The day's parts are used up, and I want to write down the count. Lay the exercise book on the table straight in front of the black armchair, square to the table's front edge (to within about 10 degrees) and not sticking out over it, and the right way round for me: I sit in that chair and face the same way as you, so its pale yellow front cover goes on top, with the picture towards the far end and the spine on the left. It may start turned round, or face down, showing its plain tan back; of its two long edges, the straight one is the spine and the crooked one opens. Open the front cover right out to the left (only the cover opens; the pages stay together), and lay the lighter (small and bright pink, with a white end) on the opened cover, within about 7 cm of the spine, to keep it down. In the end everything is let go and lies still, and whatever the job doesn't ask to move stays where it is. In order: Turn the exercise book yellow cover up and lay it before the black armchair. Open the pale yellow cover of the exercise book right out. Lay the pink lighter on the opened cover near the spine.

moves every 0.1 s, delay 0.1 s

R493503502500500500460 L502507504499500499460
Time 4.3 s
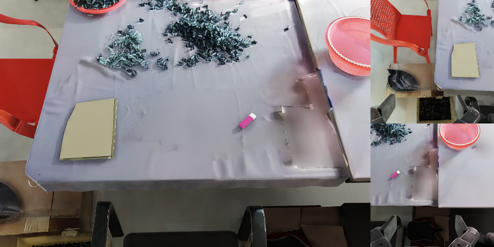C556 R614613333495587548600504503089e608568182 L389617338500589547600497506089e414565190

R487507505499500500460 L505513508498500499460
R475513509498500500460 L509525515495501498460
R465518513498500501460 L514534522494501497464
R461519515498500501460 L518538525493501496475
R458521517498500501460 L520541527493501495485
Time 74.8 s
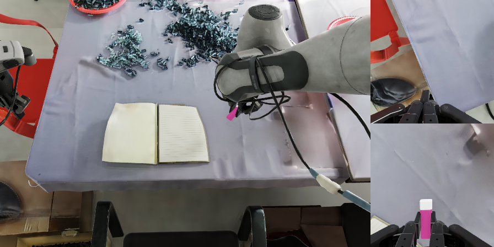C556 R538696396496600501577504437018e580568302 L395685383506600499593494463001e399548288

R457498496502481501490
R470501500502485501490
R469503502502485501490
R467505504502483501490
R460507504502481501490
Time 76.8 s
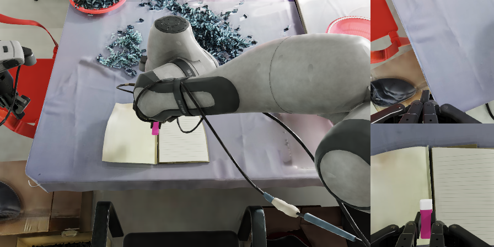C556 R482697384486599498599514500018e564581304 L395685383506600499593494463001e399548288

R481518510502494500490
R482518509502495500490
R487514510502496500490
R490514510502497500490
R494513510502497500490
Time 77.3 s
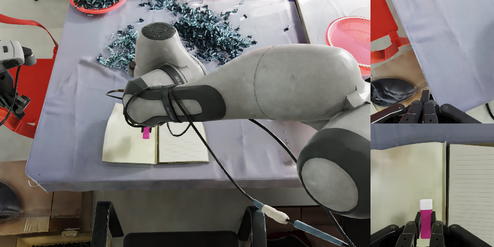C556 R476701384486599498599515503018e561586305 L395685383506600499593494463001e399548288

R495513510502498500490
R496514510
R496513510
R497512510502498500490
R497512510502498500490
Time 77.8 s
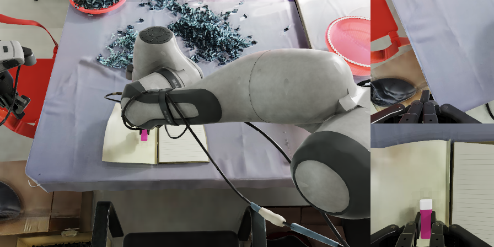C556 R475704384486599497599515503018e560589306 L395685383506600499593494463001e399548288

R498510511502498500490
R498508511502498500490
R498507510503498500490
R499506510503498500490
R499506509503498500490
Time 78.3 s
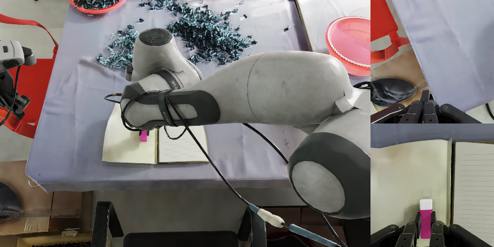C556 R475705384485599497599515503018e560590306 L395685383506600499593494463001e399548288

R499506509502498500490
R499505509
R498504507
R499502504
R499501502
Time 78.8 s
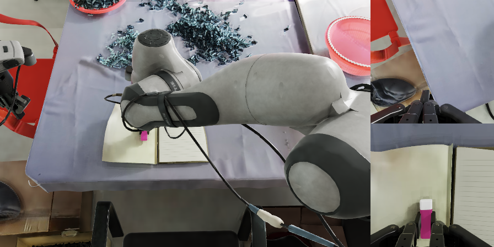C556 R475707386486599499599514505018e560592307 L395685383506600499593494463001e399548288

hold
hold
hold
R501499500500500500524
R501499499500500500524
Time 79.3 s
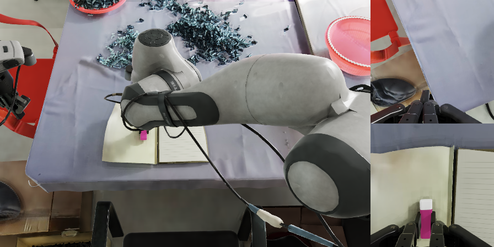C556 R475707386486599499599515505018e560593307 L395685383506600499593494463001e399548288

R501500499500500500524
R500500499500500500515
R500500499500500500505
hold
hold
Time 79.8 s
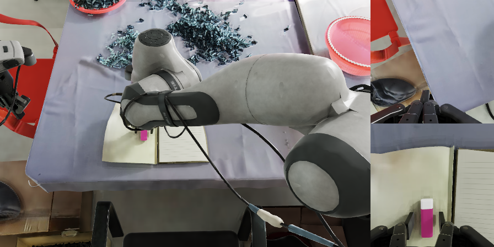C556 R474706386485599499599515505041e560592307 L395685383506600499593494463001e399548288

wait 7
R501494499
R501489499
R503474499
R505460499
R512444497
R519434494
R525431491498500498500
R527432489497500498500
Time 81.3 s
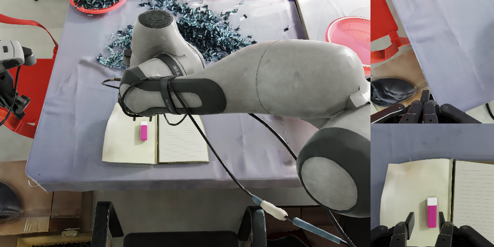C556 R476689390484599502599516506041e563584305 L395685383506600499593494463001e399548288

R524446487496500498500
R520460485496500499500
R514478486496500499500
R509490486496500499500
R506497487496500499500
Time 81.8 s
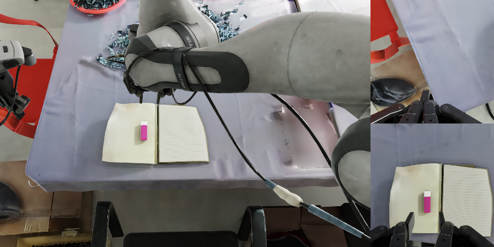C556 R481675389485599502599514506041e567575301 L395685383506600499593494463001e399548288

R505498489496500500500
R504497490496500500500
R504495491497500500500
R503495493
R503495495
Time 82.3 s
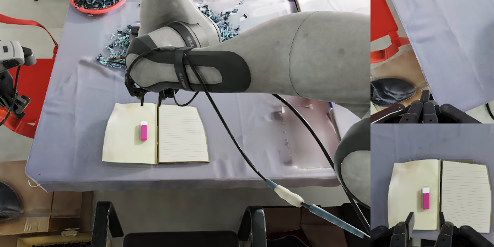C556 R482675387486599500599514505041e567574301 L395685383506600499593494463001e399548288

R502497497
hold
hold
R500502501
hold
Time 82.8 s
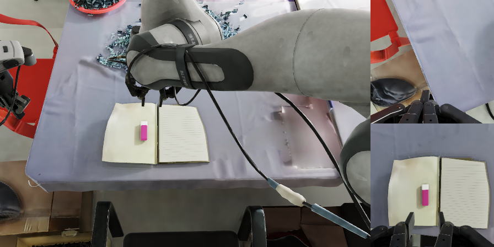C556 R482674386486599499599514505041e568572300 L395685383506600499593494463001e399548288

hold
R499501502
R499501502
R499501502
R499501502
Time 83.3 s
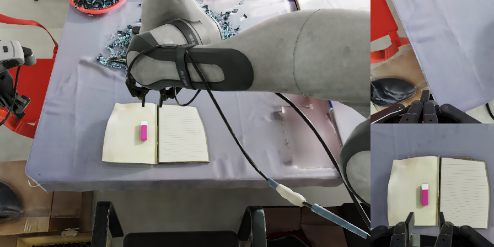C556 R482674386486599499599514505041e568572300 L395685383506600499593494463001e399548288

R499501502
R499501502
R499501502
R499501502
R499501502
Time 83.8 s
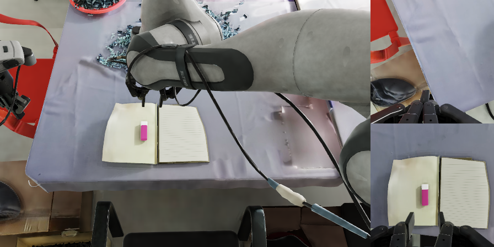C556 R482674386486599499599514505041e568573300 L395685383506600499593494463001e399548288

R499501502
R499501502
R499500501
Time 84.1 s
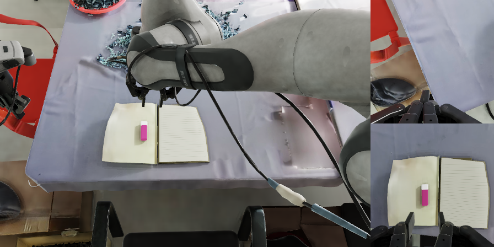C556 R483674386486599499599514505041e568573300 L395685383506600499593494463001e399548288

R498500501
R498500501
R498500501
done
